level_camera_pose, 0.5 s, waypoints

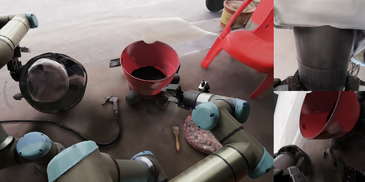R 137 645 448, -61 53 59, 54 82 -19, 66. L -677 758 640, 10 68 -73, 27 -72 -64, 73. Camera 975, 0 81 59, 100 0 0
R534661362439553559554582481066 L331690410510568427527428436073

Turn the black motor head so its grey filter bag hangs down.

R493658376436548560554583491066 L320689438465568435486428432033
